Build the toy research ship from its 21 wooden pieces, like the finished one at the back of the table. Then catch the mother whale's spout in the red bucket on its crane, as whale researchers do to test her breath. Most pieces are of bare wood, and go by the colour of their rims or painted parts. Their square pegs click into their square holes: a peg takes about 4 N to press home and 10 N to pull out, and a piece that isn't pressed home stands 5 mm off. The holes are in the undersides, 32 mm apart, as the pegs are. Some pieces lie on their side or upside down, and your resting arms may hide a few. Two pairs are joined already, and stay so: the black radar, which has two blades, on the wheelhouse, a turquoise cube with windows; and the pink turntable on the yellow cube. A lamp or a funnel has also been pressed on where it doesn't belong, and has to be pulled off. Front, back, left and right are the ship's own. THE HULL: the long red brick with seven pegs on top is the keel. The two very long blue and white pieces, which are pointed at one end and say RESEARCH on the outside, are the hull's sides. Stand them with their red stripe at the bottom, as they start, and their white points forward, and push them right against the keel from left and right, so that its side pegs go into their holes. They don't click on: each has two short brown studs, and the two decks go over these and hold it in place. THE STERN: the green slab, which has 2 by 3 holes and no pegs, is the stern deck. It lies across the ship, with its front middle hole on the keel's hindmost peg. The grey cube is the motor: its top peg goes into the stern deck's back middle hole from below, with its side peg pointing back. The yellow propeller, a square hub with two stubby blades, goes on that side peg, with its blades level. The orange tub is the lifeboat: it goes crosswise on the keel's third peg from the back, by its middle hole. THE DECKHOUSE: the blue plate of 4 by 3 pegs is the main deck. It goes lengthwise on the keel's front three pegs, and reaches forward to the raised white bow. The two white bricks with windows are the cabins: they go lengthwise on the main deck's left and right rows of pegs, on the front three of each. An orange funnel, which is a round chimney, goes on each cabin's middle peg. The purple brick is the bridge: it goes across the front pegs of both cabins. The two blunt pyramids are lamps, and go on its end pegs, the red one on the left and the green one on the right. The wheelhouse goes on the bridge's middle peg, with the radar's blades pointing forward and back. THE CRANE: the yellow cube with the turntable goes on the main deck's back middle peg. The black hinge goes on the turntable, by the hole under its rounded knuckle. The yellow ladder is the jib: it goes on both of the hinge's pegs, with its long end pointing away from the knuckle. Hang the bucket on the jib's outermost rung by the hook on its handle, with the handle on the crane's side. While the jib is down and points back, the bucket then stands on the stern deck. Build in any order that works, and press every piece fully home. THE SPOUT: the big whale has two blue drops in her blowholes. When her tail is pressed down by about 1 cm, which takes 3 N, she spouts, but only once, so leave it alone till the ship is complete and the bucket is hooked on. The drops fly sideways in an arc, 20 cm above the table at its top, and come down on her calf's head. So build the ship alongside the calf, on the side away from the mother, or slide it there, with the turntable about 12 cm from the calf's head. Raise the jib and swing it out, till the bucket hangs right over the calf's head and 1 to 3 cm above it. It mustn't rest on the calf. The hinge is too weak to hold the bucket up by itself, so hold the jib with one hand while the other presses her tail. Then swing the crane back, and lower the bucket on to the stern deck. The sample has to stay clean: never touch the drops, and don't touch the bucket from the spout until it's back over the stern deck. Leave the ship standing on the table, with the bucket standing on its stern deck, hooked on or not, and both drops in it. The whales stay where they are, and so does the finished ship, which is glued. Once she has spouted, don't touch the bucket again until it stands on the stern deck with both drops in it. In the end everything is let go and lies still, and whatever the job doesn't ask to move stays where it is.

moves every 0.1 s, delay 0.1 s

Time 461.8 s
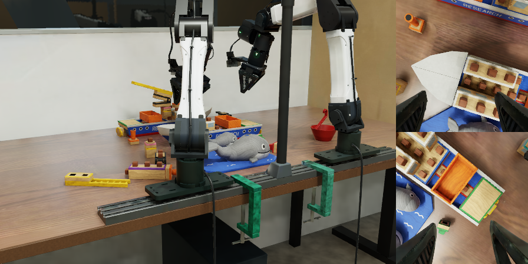C514 R541549600469594518537495593057 L489553581470592525569503572074

R466506490499491504500 L473474479503494495500
R463506488499491504500 L474476475503494495500
R455508485499489505500 L468475470502492495500
R465508487499491504500 L474475477503494496500
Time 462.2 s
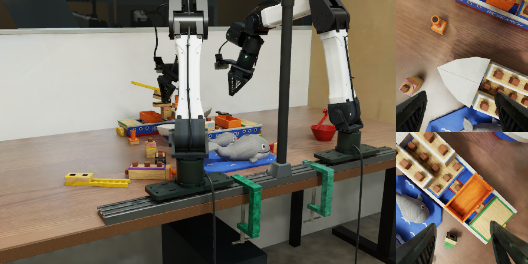C514 R532551598466593515530495595057 L481551576471593523564501577074

R467508485498491504500 L476476475504494496500
R464507484499491504500 L476478471503494495500
R457508480499489504500 L472478465503492495500
R467508483498491503500 L478478474504494496500
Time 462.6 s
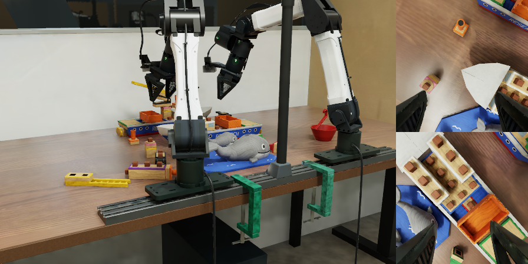C514 R521553594462592512521496598057 L472548568471594519556500583074

R468508482498491503500 L481479472504494496500
R466508481499491504500 L481480468503493495500
R460510475499489505500 L476480461503491495500
R469509478498491503500 L482480471504494496500
